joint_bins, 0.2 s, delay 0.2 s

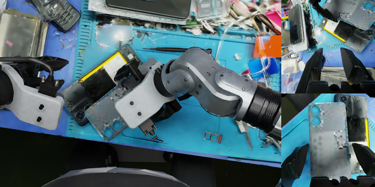R joints -49 -39 63 -14 -8 15 61, 159 4 17, -23 50 -83, 80 58 13, 81. L joints -26 102 -45 -36 -13 -7 -24, 194 121 97, 24 -59 -77, -83 28 -48, 31. Camera 153 5 697, 2 -2 -100, 2 -100 2

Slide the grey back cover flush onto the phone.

127 129 128 130 128 128 128 255 128 128 128 128 128 128 128 94
